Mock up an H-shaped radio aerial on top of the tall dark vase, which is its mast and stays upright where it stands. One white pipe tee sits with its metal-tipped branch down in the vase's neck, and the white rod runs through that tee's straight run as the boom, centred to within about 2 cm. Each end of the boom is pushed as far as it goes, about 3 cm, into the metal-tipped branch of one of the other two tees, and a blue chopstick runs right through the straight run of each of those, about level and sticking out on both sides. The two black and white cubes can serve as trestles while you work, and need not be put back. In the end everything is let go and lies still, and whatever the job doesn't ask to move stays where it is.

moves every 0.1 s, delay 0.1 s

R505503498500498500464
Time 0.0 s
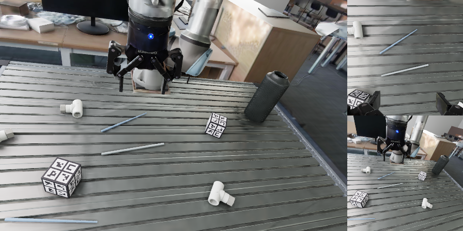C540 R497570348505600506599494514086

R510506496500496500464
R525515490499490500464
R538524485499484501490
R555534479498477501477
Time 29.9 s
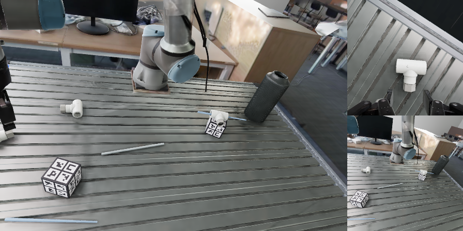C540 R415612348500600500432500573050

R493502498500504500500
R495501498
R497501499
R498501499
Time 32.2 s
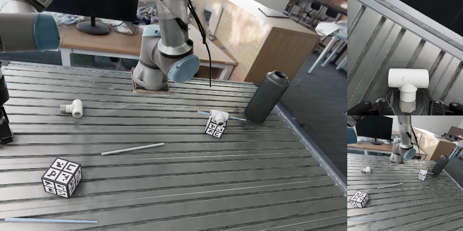C540 R412624347500600500435500576043

R501501501500500500463
R501501501500500500472
R502501501500500500472
R502500501500500500472
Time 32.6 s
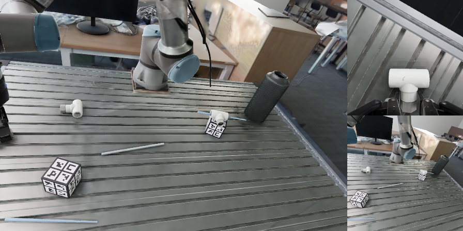C540 R412624347499600500435500576028

hold
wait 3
R501494500
R501487500
R509476496501490500490
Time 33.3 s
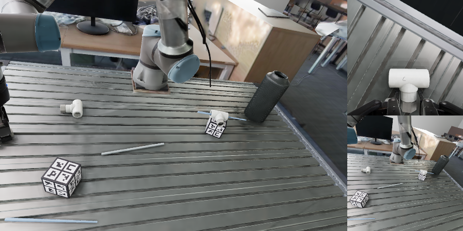C540 R413624347500600500435500576028

R515466490500482500490
R532463481500462500490
R547464473500445500490
R560465465500430500490
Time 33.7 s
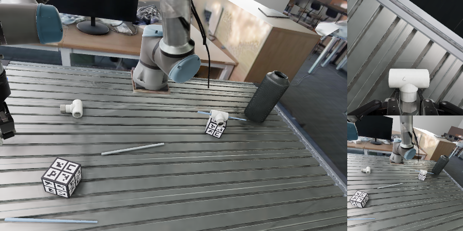C540 R416617345500600500425500566028

R569466460500420500490
R574467458500415500490
R576468457500412500490
R572470460500417500490
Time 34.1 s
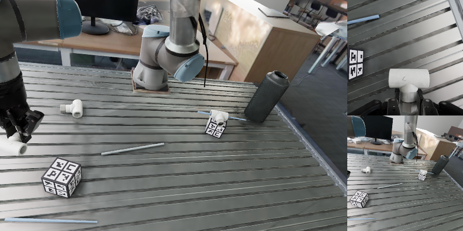C540 R432610336500600500400500509028

R567472462500422500490
R556481468500435500490
R546490474500446501490
R532501482500463501490
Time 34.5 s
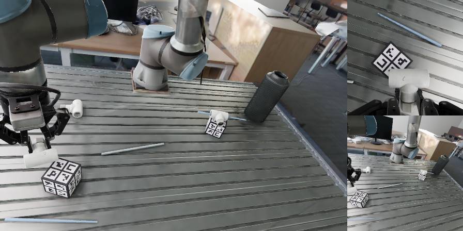C540 R448604326500600501416501446028

R521510488500476501490
R511514493500486500490
R506515496500493500490
R503513499500496500490
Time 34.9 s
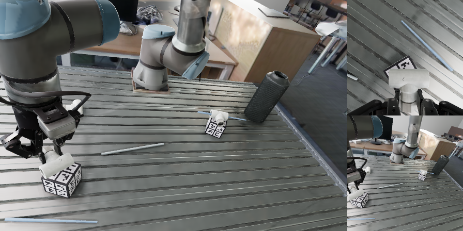C540 R454605322500600500432500427028

R502510499
R501507500
R501505500
R500503500
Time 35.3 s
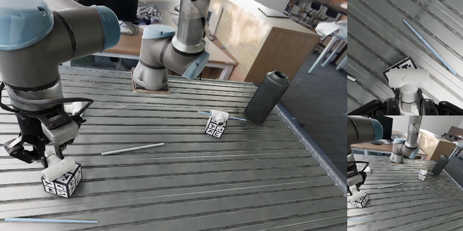C540 R454608322500600501433500426028

hold
hold
hold
hold
R500499500500500500522
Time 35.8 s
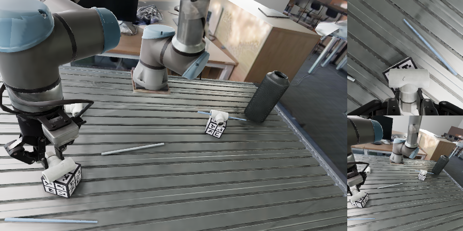C540 R454609322500600500433500425027

R500499500500500500522
R500499500500500500522
R500499500500500500522
R500499500500500500517
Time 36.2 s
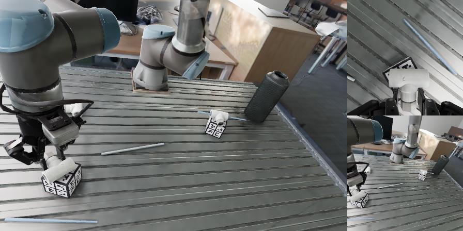C540 R454609322500600500433500425040

hold
hold
hold
R500493499
R500487500
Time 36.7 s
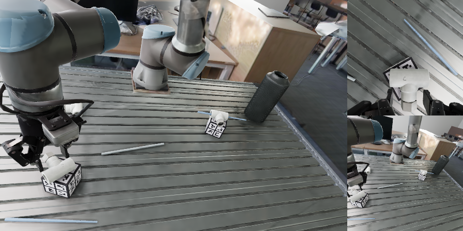C540 R454609322500600501433500425050

R500476498
R500466497500499500500
R498469490500494500490
R497475484500490500490
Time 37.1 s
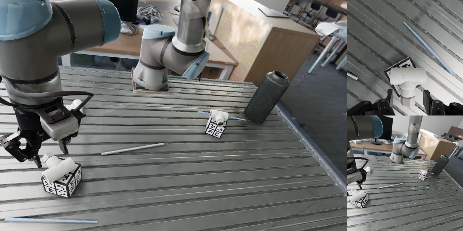C540 R454603322500600500434500425050

R493484467500479500490
R489491451500469500490
R486504439500458500500
R485513431500450500500
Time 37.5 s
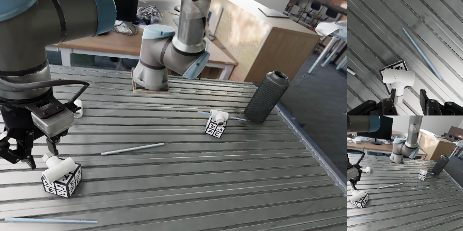C540 R453598317499600500443500418040

R487525442501451500500
R490534454501455500500
R494535469501465500500
R496533480500473500500
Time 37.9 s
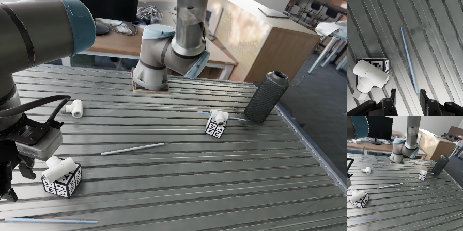C540 R449601302499600500479500402040

R498527488500481500500
R498522493500486500500
R499516496500491500500
R500512497500493500500
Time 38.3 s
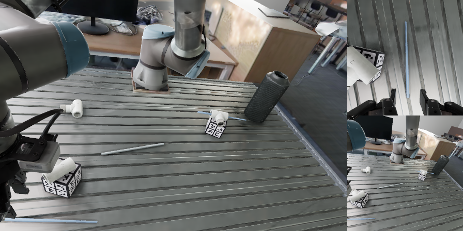C540 R448608297499600500500500400040

R500509498501496499500
R500508499501497499500
R500506500
R500504500
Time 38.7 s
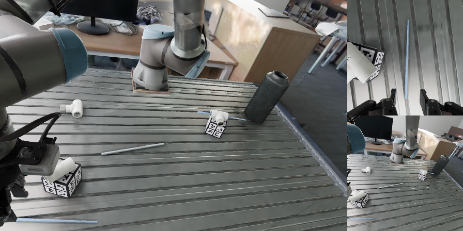C540 R448611296499600500506500400040

R500503500
R500503500
R500503500
R500503501
R500502501
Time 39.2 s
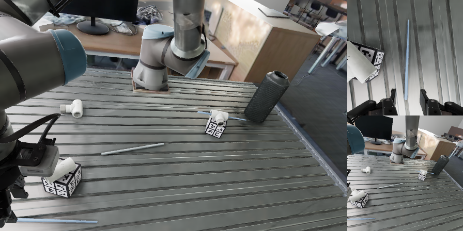C540 R448611296500600501507501400040

hold
hold
hold
R500506500500500500482
R500512500500500500482
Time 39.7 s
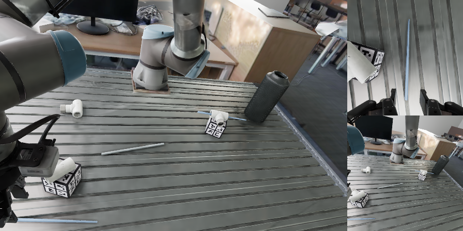C540 R448612296500600501507501400040

R500523501500500500482
R500532501
R500533501500500500495
R500531501
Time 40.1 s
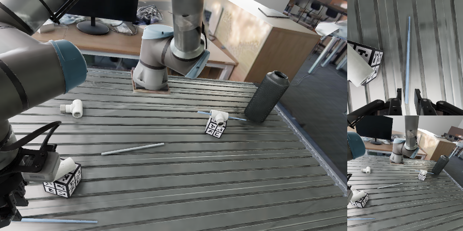C540 R448617297500600501507501400022

R500525501
R500519500
R500514500
R500510500
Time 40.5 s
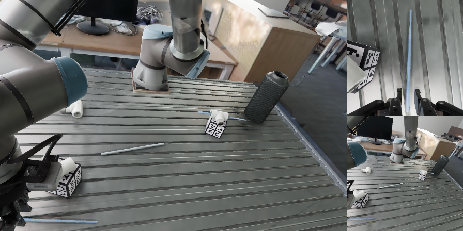C540 R448623297500600501507501400022

R500507500
R500504500
R500502500
hold
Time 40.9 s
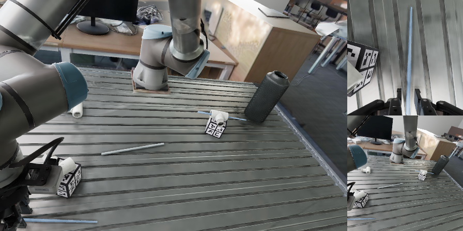C540 R448625297500600501507501400022

hold
hold
R500500500500500500478
R500501500500500500478
R500501500500500500478
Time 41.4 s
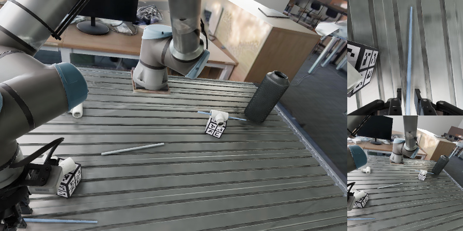C540 R448625297500600501507501400022

hold
R500500500500500500490
R500500500500500500495
R500500500500500500495
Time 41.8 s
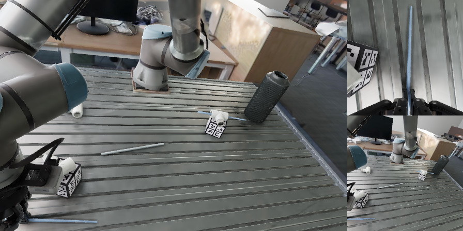C540 R448625297500600501507501400005

R500500500500500500495
R500494500
R500488500
R493475493500493500495
R487463486499487500495
R471455470499470500495
R458453458499456500495
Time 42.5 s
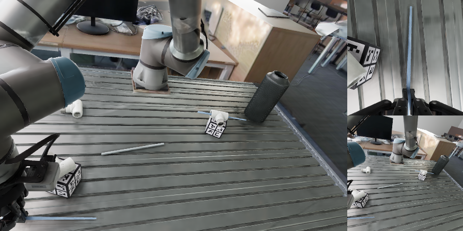C540 R447623296500600501509501400005

R451455451500448500495
R449460449500445500495
R455467455500450500495
R461473462500456500495
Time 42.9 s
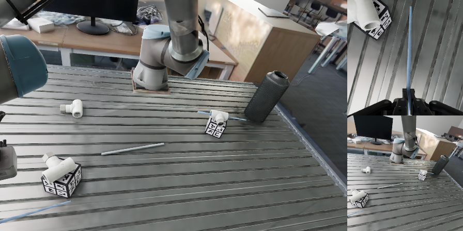C540 R436611285500600500549500413005

R475485477500468500495
R487495489500478500495
R499501502500487500495
R508504511500493500495
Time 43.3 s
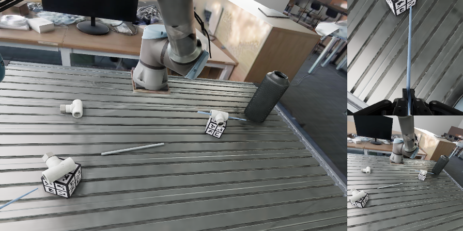C540 R428607279500600501573500431005

R512504515500496500495
R514500517
R512499514
R511498512
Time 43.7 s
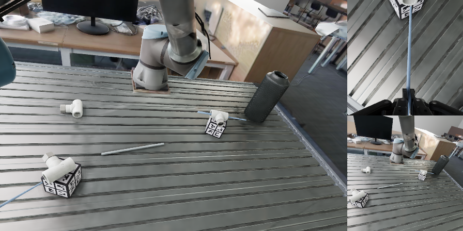C540 R431608282500600501576500435005

R508497509
R507497506
R505497504
R504497502
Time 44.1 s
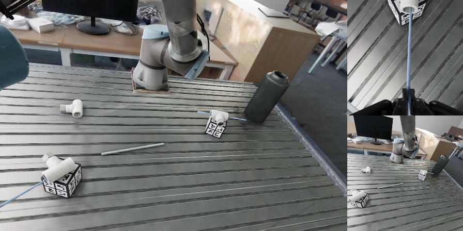C540 R433608284500600501576500435005

R502497501
R501497500
R501497500
R501497500
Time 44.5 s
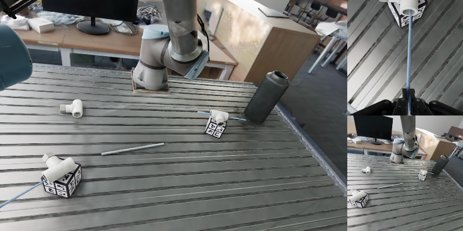C540 R433608285500600501576500435005

R501498500
hold
hold
hold
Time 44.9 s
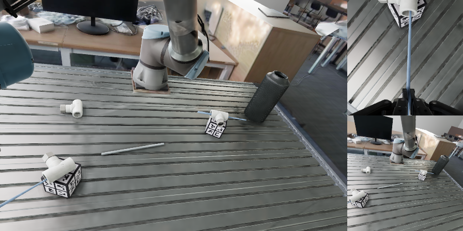C540 R434608285500600501576500435005

hold
R501500502
R503500505
R506500509
R509500513
R510500513
R510500513
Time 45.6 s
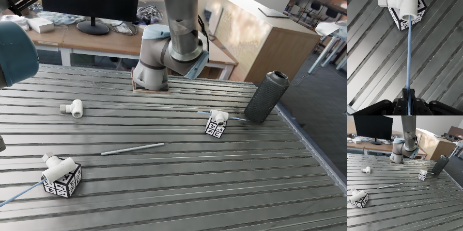C540 R435608287500600501576500435005

R508500511
R507500508
R505500506
R503500504
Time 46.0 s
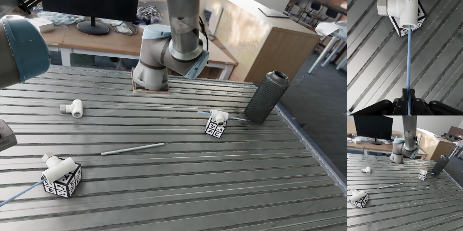C540 R437607289500600501576500435005

R502500503
hold
hold
hold
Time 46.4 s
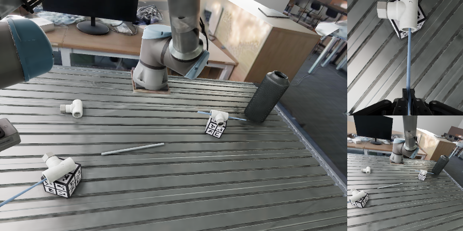C540 R438607290500600501576500435005

hold
R502501503
R505501506
R510501512
R514500517
R518500522
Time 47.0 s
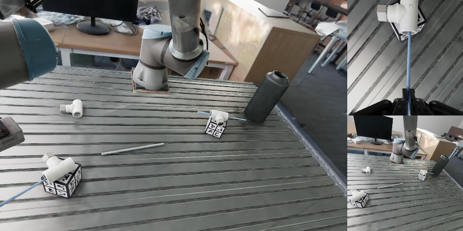C540 R439608292500600501576500435005

R521500526
R522500528
R523500529
R523500529
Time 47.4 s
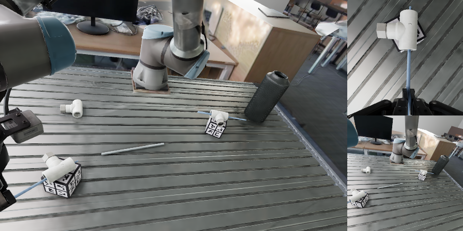C540 R443608297500600501576500435005

R523500528
R521500525
R518500522
R514500517
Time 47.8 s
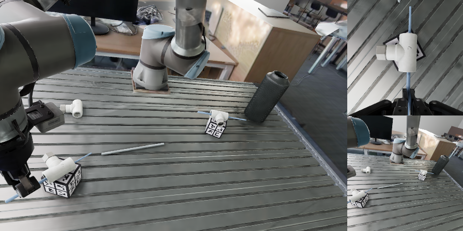C540 R450608304500600501576500435005

R511500513
R508501509
R506501507
R504500505
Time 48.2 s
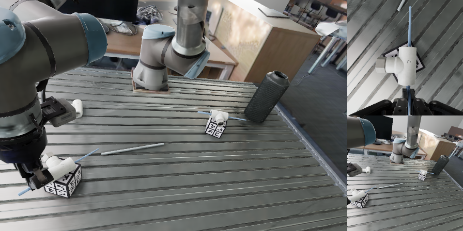C540 R453608307500600501576500435005

R503500503
R502500502
hold
hold
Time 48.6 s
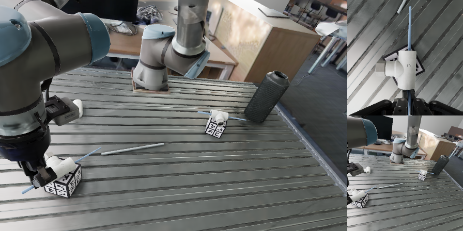C540 R453608308500600501576500435005

hold
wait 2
R499500500500500500517
R499499500500500500517
R499499500500500500517
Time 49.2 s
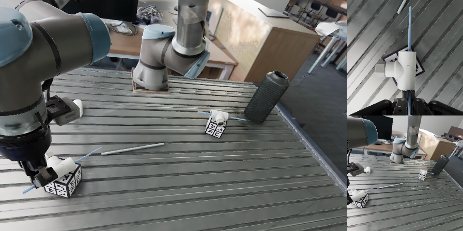C540 R454608309500600501576500435005

R499499500500500500517
R500500500500500500507
hold
hold
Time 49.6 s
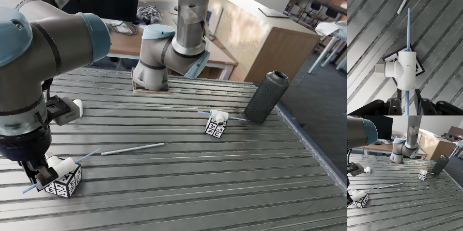C540 R454607309500600501576500435022

R500492500
R500485500
R506474507500502500500
R512465515500505500500
R527469534500510500518
R542477552500515500518
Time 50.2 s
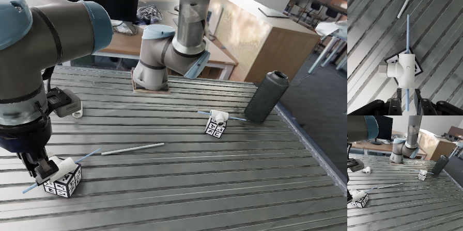C540 R454603309500600501575500434022

R555488569500520500518
R564496580500523500518
R565510582500525500505
R564521581500525500500
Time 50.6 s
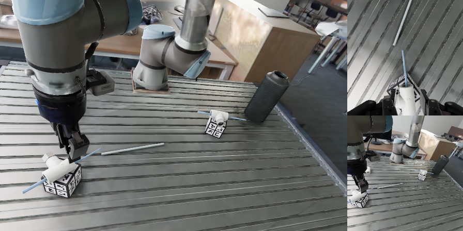C540 R467597324500600500564500423040

R555531570500523500500
R547537559500520501500
R536535545500516501500
R527531535500512501500
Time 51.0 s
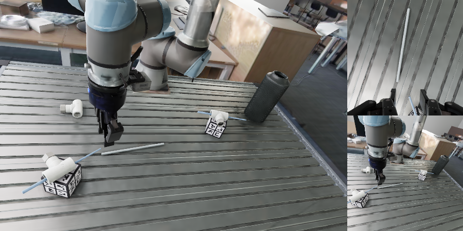C540 R481603341500600500548500412040

R519524525500509500500
R514518518500506500500
R510513512500504500500
R507509509
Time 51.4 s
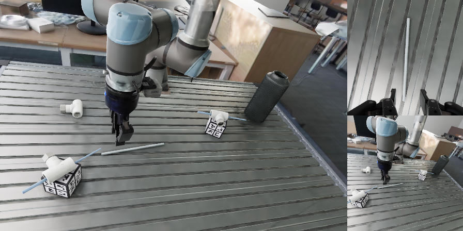C540 R486610348500600500540500408040

R505506506
R504505504
R503503503
R502502502
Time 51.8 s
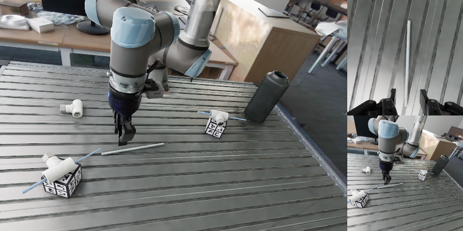C540 R487611349500600500539500408040

R501502501
hold
hold
R501507501500501500482
R501513501500501500482
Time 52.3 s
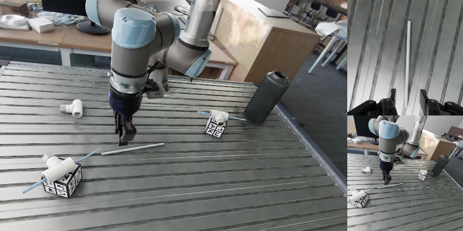C540 R488611349499600500539500408040

R500524501500501500482
R500532501
R500533500500500500495
R500531500
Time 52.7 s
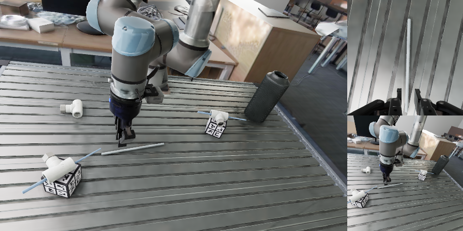C540 R488616350499600500538500408022

R500525500
R500520500
R500515500
R500511500
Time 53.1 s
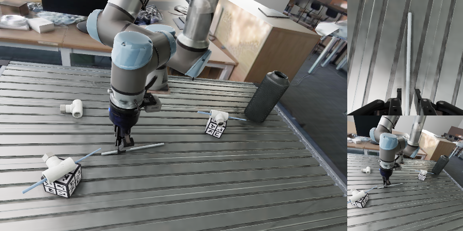C540 R488623350499600500538500408022

R500507500
R499505500
R499503500
hold
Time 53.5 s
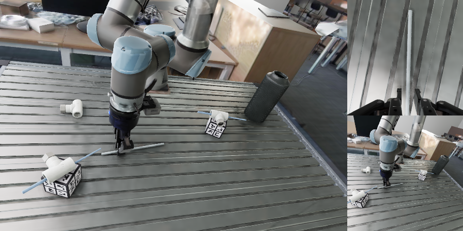C540 R488625350499600500538500408022

hold
hold
hold
R500500500500500500478
R500501500500500500478
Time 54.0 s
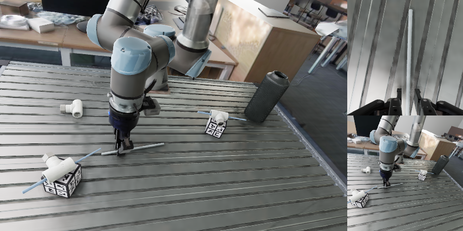C540 R488625350499600500538500408022

R500500500500500500478
hold
R500500500500500500490
R500500500500500500495
